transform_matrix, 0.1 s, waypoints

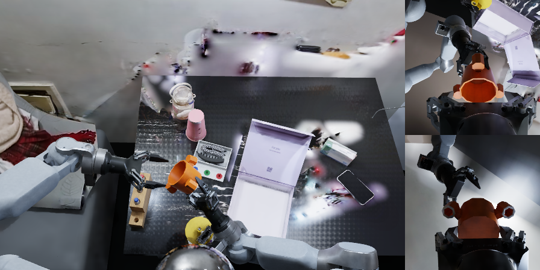R 376 36 337, 56 57 60, -22 -60 77, 79. L 383 100 364, -6 -98 -20, 93 2 -37, 101. Camera -31 -5 1344, 49 0 -87, 3 -100 1
right matrix: -0.802 -0.216 0.556 0.376 0.558 -0.601 0.572 0.036 0.211 0.769 0.603 0.337; gripper: 0.079
left matrix: -0.362 0.931 -0.055 0.383 0.209 0.023 -0.978 0.100 -0.909 -0.365 -0.202 0.364; gripper: 0.101

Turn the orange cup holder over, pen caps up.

right matrix: -0.803 -0.216 0.556 0.376 0.557 -0.603 0.571 0.036 0.212 0.768 0.604 0.337; gripper: 0.038
left matrix: -0.356 0.933 -0.059 0.383 0.216 0.021 -0.976 0.083 -0.909 -0.360 -0.209 0.360
